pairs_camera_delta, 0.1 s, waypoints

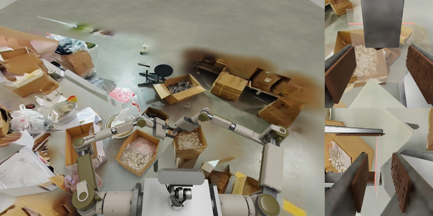R 103 181 1212, -59 53 61, 81 37 46, 25. L 77 192 1225, 80 37 46, 2 77 -64, 56. Camera 1197, 2 -64 -77

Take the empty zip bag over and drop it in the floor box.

R: position x=-1 y=+2 z=+1 rotation rx=+0.2 ry=+0.0 rz=+0.2 grip=-25 | L: rotation rx=+0.1 ry=-0.1 rz=-0.1 grip=-3
